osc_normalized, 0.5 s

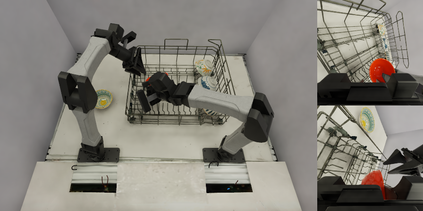R 289 17 199, 61 47 -64, 56 32 77, 55. L 339 97 217, 5 -73 -68, -31 -66 68, 40. Camera -193 15 858, 49 0 -87, 0 -100 0

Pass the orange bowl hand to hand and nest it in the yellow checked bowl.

[0.001, 0.001, 0.003, -0.001, 0.008, -0.002, 0.55, 0.002, -0.002, -0.001, 0.003, -0.007, 0.003, -0.08]
